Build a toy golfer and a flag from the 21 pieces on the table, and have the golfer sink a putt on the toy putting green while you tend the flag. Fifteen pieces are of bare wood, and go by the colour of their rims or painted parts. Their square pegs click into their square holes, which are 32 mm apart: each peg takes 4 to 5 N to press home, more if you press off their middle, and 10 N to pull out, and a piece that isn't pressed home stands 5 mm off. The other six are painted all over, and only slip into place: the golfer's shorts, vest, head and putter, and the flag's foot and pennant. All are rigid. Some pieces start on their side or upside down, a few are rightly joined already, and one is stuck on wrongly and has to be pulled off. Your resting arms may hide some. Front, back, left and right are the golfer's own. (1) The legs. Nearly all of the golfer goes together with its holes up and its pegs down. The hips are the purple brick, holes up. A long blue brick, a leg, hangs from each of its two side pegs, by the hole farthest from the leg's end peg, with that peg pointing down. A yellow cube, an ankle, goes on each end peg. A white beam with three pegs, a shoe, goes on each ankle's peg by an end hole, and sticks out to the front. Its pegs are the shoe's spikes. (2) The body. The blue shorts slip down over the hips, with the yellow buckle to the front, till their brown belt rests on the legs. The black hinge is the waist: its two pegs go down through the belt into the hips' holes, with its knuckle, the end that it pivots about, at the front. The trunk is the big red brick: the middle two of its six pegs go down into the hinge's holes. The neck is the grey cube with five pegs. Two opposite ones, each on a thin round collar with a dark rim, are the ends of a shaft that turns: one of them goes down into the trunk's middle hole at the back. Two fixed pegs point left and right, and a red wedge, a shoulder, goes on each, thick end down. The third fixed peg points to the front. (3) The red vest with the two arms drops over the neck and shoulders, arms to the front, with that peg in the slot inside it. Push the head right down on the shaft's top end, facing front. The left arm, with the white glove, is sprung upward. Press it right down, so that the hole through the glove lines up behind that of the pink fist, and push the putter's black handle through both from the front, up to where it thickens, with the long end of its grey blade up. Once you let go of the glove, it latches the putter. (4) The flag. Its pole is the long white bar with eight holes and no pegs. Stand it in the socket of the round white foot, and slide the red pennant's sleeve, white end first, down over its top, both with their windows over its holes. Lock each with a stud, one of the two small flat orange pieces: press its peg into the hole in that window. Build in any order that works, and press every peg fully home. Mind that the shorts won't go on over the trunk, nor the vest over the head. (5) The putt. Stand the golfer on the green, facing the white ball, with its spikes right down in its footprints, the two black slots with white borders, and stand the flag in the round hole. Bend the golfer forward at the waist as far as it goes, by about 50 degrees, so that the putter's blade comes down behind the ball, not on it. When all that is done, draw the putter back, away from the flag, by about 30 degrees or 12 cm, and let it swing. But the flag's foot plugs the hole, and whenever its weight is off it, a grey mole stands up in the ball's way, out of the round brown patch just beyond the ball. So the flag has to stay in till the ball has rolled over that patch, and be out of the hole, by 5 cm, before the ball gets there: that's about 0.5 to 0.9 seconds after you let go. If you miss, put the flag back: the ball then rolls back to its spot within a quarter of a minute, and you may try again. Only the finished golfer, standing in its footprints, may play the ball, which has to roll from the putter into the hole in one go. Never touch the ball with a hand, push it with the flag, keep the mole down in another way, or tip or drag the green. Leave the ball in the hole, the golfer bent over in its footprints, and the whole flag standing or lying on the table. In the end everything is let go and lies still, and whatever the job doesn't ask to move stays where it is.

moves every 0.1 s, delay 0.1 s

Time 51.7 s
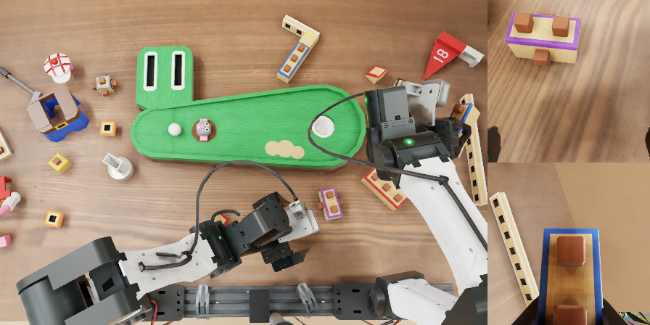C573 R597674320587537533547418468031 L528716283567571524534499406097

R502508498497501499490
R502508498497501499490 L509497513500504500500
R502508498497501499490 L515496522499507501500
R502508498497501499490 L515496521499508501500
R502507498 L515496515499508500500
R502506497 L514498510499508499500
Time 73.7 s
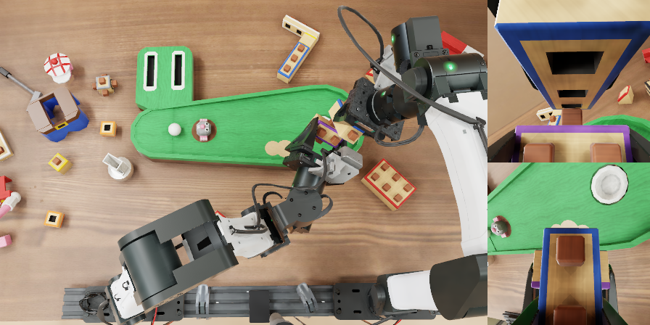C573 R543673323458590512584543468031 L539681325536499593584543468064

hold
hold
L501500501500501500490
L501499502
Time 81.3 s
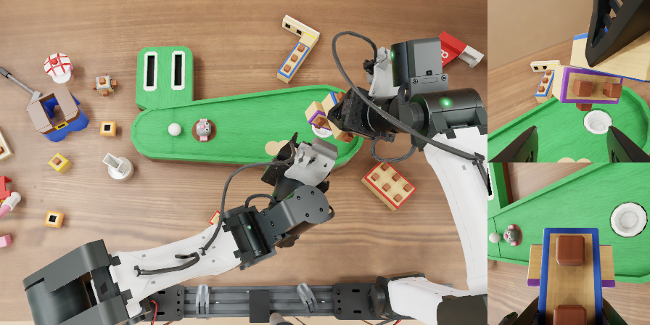C573 R540673325455583533587549493031 L527675316531531590592516463047

R498501502523489495490 L478496495478492481500
R497501502523489495490 L479497495478492481500
R496500501523488495490 L480497494478492482500
R496501501522488496490 L480498493477492483500
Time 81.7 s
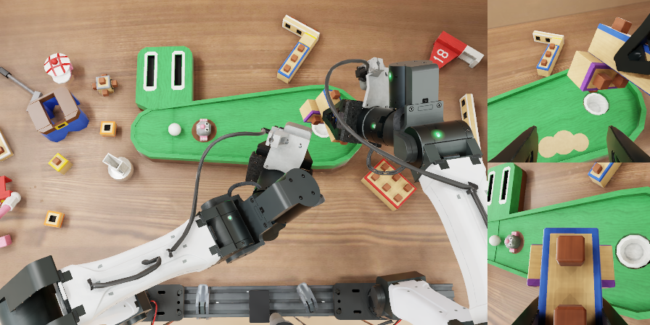C573 R538675327452573548587545518031 L518672315529549582595492471047

R496501501522488496490 L480499493477493483500
R495500501523488496490 L481499493477493483500
R495500502523488496490 L482500492477493484500
R496500502523488496490 L485501493476494485500
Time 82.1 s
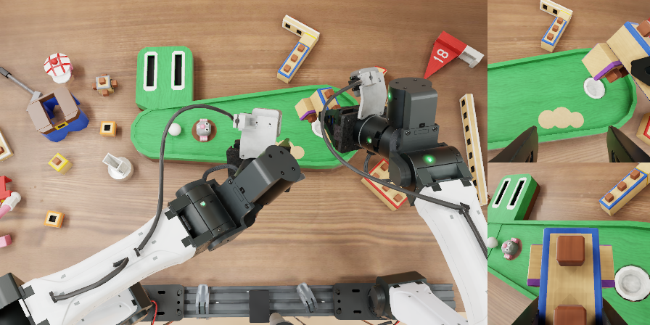C573 R537677329448562559585536538031 L511670314532563571594472483047

R496500501523489496490 L487502494476494486500
R498501500519491496490 L493505497479495489500
R500500500515492497490 L498509499482497491500
R500500501513493497490 L501514501483498494500
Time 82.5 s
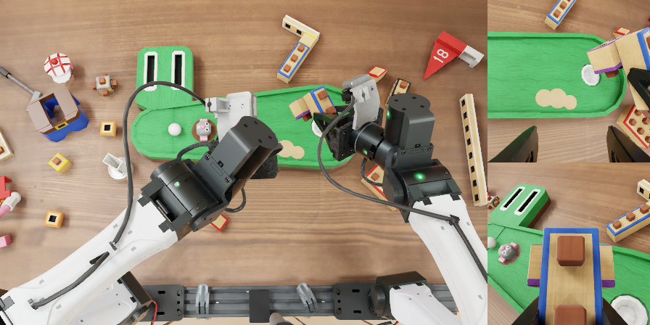C573 R535679330443551564581524553031 L507667314538571559590456495047

R500499502513494498490 L500520501482498497500
R500503503515493498490 L500517505480497496500
R499508504517492497490 L500510509478495493500
R498510503519490496490 L501506512476494490500
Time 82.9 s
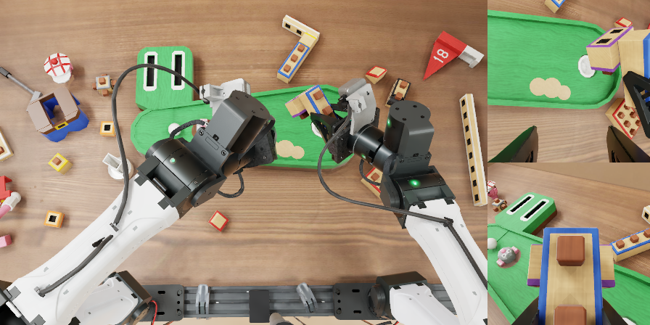C573 R533678331438539568576513563031 L507667317540578548587451507047

R497510502519489496490 L502506511475495489500
R497507502520489496490 L503507510474496488500
R496506501521489497490 L504507509474496488500
R496507500520489496490 L505506509473496488500
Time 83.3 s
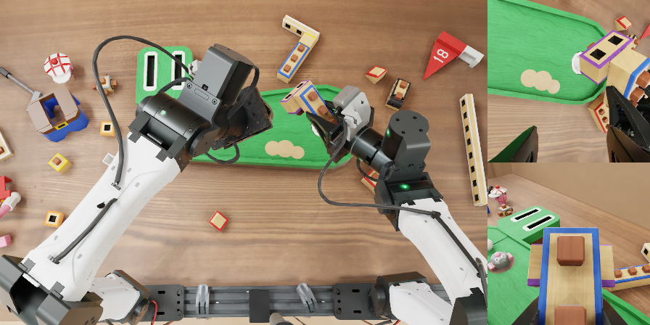C573 R531679334430523568568493573031 L506665324548582532579444525047

R497509499519489496490 L505505509473496488500
R497508500520489496490 L506505510474495487500
R497508500520489497490 L506505510474495487500
R497507500516491497490 L505506507476496489500
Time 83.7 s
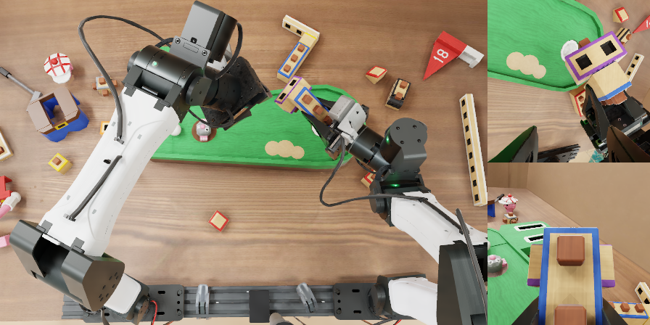C573 R529679335422508563559472576031 L506662329557581516569442543047

R499505500512493497490 L505508505479497491500
R500501501512494497490 L504509503482498493500
R501498504513495498490 L503509503483498494500
R502498504509497499490 L503508507480497493500
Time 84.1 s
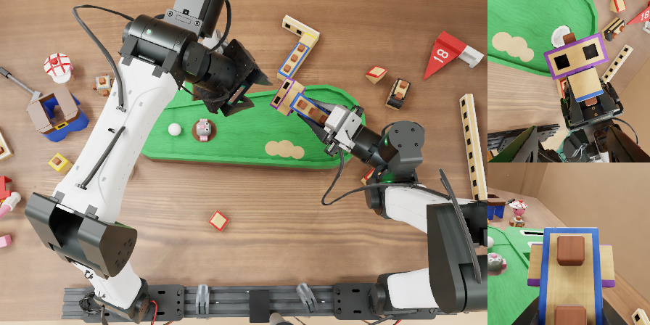C573 R527681335417502556551460576031 L507660331564576506563443553047

R503498504505500499490 L503508510476496491500
R504495504504501500490 L506510512476495490500
R505495504503502500490 L509512510477496490500
R505496504502502500490 L515517503481497493500
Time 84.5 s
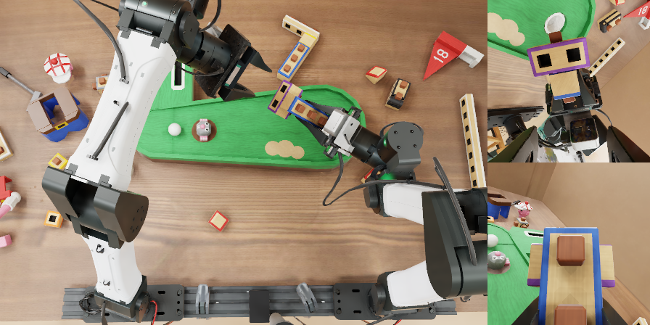C573 R527682334416501554548458577031 L508659336571570495555449566047

R505497504 L518521499486498496500
R505497504502503500490 L518523496488499498500
R505497504501503500490 L512525493488500501500
R505498503 L513528490488500502500
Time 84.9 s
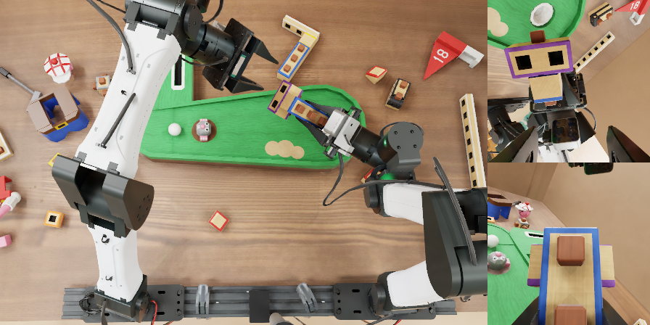C573 R527682334416501554548458577031 L511659338575565494550448569047

R505498503 L512529492490500502500
R505498503 L511530490489500503500
R505498503 L510526489490500503500
R505498503 L510524490492500502500
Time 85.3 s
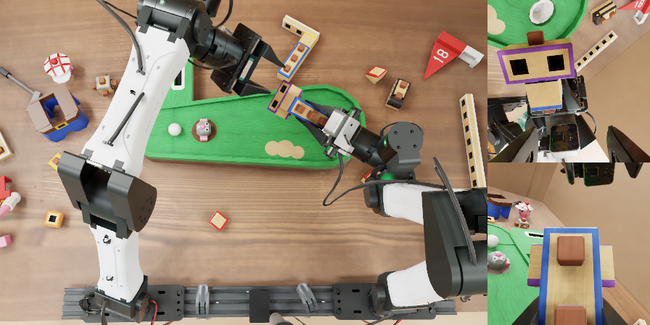C573 R527682334416501554548458577031 L514662338576565493550449570047

R505498503 L509523489492500503500
R505498502 L507520488492500503500
R504498502 L505516488493500503500
R503498501 L502515489493500503500
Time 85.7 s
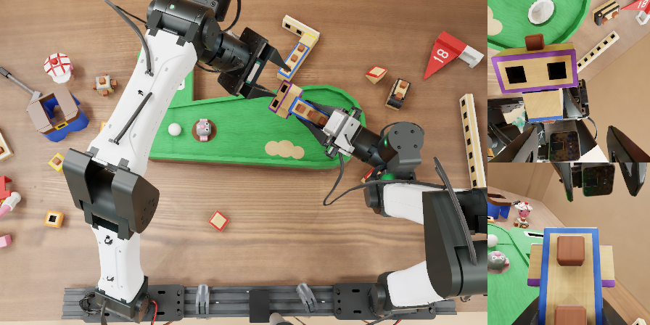C573 R527682334416501554549458577031 L517665338576565492550450571047

R503498501 L501514489494500503500
R503498501 L501513490494500503500
R503498501 L501513489494500503500
R503498501 L501512489494500503500
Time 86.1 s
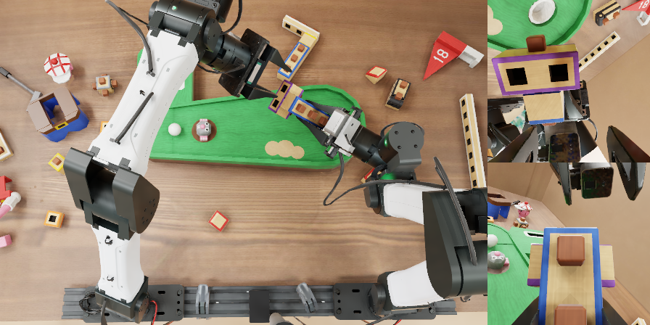C573 R527682334416501554549458577031 L517665338576565492549451572047

R503498501 L501513489495501503500
R502498501 L501512489495501502500
R501498501 L501512489495501502500
R501498501 L501512489495501503500
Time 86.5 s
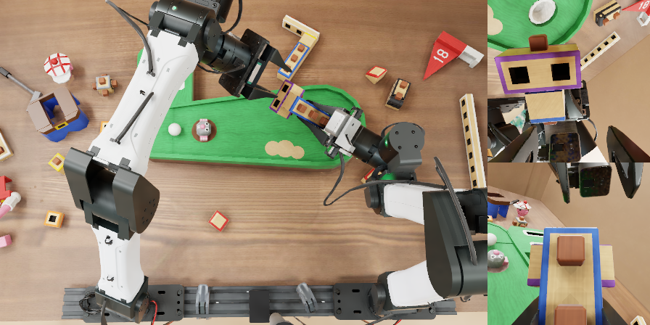C573 R528682334416501555549458576031 L517666338576565492549451572047

R501498500 L501511489495501502500
R501498500 L501511489495501502500
R501498500 L501511489495501502500
R500497500 L501511489495501502500
R500497500 L501511489495501502500
R500497500 L501508491496500502500
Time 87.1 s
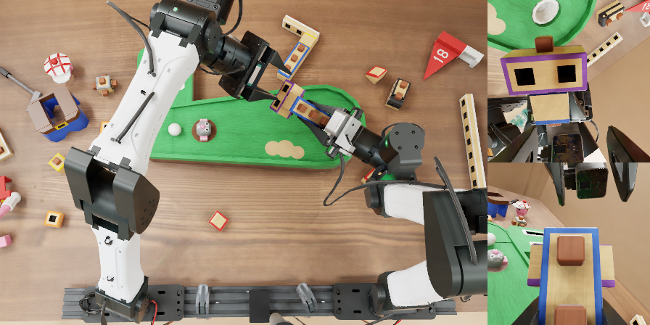C573 R528682334417501555550458576031 L517668337575565490550453573047

R500497500 L500503494
R500497500 L500500497
R500498500 L499499498
R500498500 L499499498
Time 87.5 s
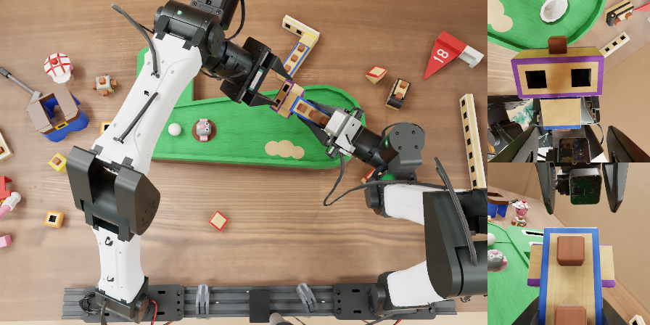C573 R528682334417501555550458576031 L517669336575566489550455574047

R500498500
R500498500
R500498500
hold
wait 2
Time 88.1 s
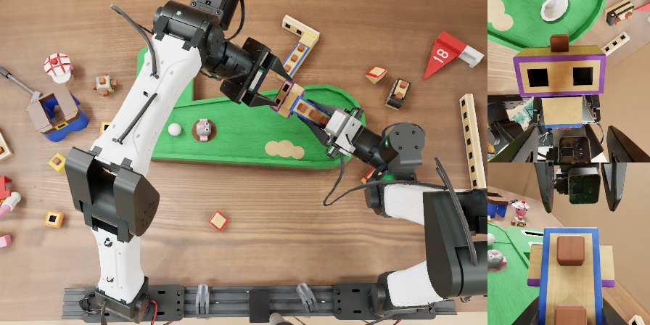C573 R528681334417501555550458576031 L517668335575566489550455574047

hold
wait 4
L502503499
L504505498499500500500
L505506496
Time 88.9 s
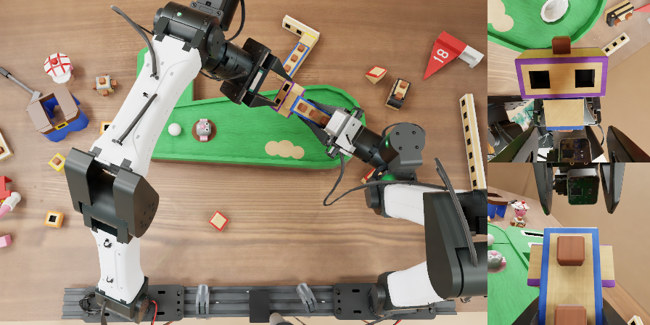C573 R528681334417501555550458576031 L518669335574566489550455574047

L505506496498500500500
L504505496
L504504497498500500500
L502502498
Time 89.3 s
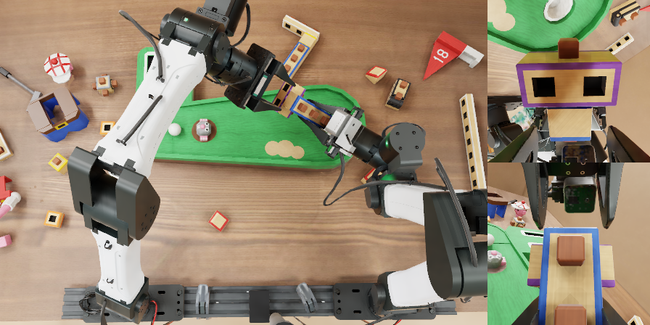C573 R528681334417501555550458576031 L519671334574566488551457574047

hold
hold
hold
L504508499499499501500
L506513498498499501500
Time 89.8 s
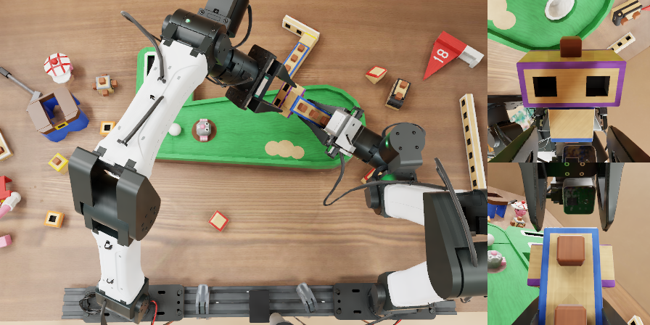C573 R528681334417501555550458576031 L520672334574566488550456575047

L507516497497499502500
L505510498498499501500
L505508499
L505507499
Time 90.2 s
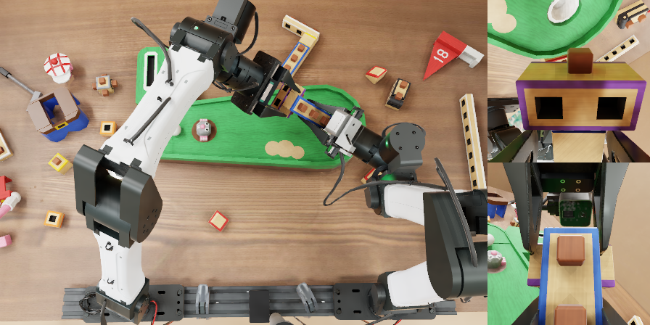C573 R528681334417501556550458575031 L522675333574566488550458575047

L506508498
L504508499
L502502500
L501497502500500500500
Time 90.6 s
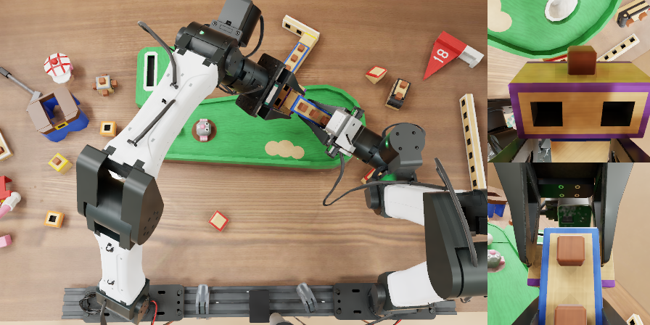C573 R528681335417501556551458575031 L524676332574566487550457575047

L501496502
L501497502
L501496503
L501496503
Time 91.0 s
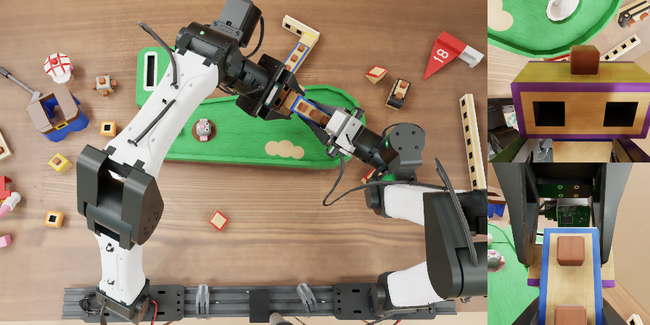C573 R528681334417501556550458575031 L524677332574566487550458576047

L501496503
L501496503
L501496503
L501496503
L501496503
L501496503
L501497503
L501499503
L501502502
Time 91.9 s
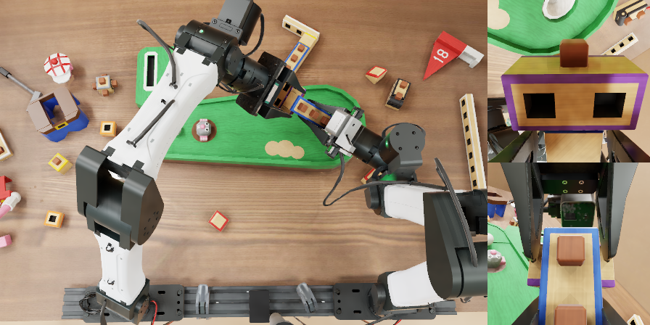C573 R528681334417501556550458575031 L524675332575565488550457575047

L501503501
L500504501
L500504501
L500504501
L500504501
L500504501
L500504501
L500504501
L500504501
L500504501
L500504501
L500503501
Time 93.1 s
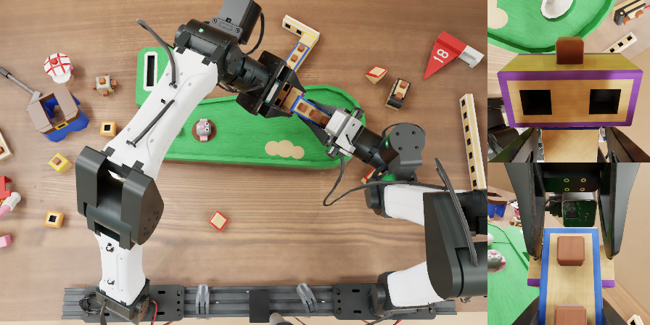C573 R528681334417501556550458575031 L524675333575565488550457575047

L500502501
hold
hold
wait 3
L500501500500500500472
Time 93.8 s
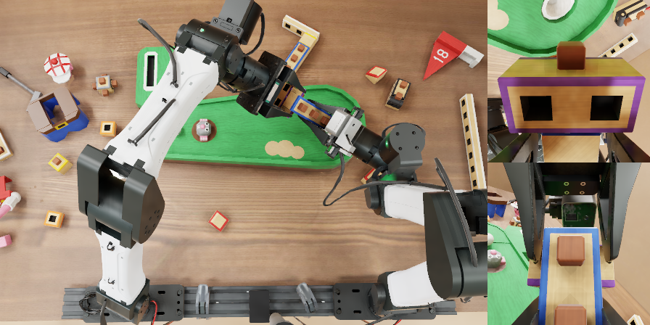C573 R528681334417501556550458575031 L524675333574566487550457575047

L500501500500500500472
L500500500500500500488
L500500500500500500488
L500500500501500500488
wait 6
R500500500500500500525
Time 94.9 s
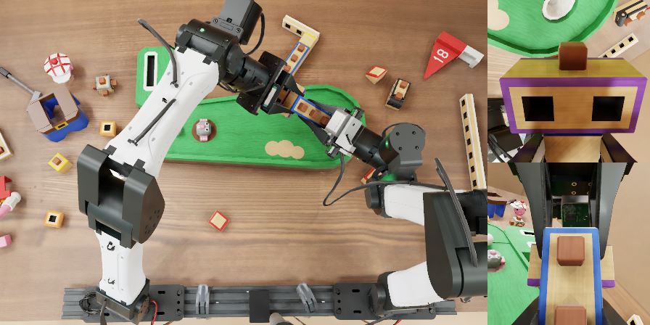C573 R528681334417501556550458575031 L524675333574566487550457575032

R500500500500500500525
R500500500500500500516
R500502500 L500500497
R500502500 L501499497
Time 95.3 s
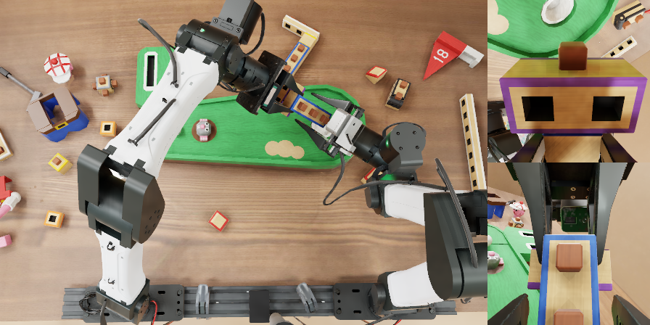C573 R528681335417500556550457575055 L524676333574566488550457575032

R500502499 L501498498
R511498492500500500500 L501497498
R521494485501500500500 L501497498
R524497486497504501500 L501497498
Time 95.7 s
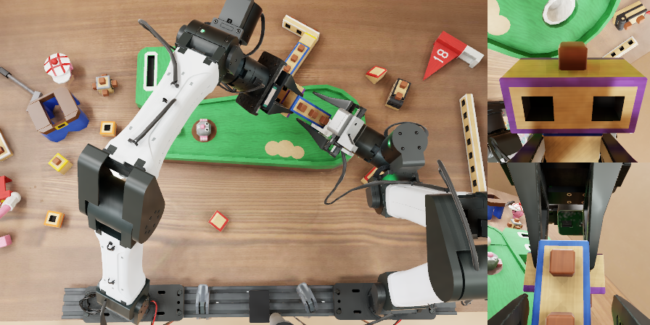C573 R531677334417498556551454573055 L524676333574566488550457575032

R520506488490507501500 L500498497
R511508497487509502500 L492509503498498502490
R504505503488509502500 L486519509498495504490
R501505508488510503500 L482527513498493505490
